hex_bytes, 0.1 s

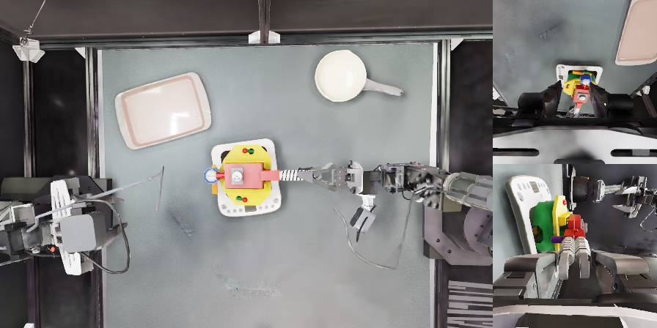R 80 653 -38, -99 12 -2, -12 -99 0, 39. L -255 538 -105, 51 86 7, -17 2 99, 36. Camera 773, -6 100 -3, 100 6 0

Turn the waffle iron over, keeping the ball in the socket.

8017E98007DD7FF800FFF80080080080080080057B
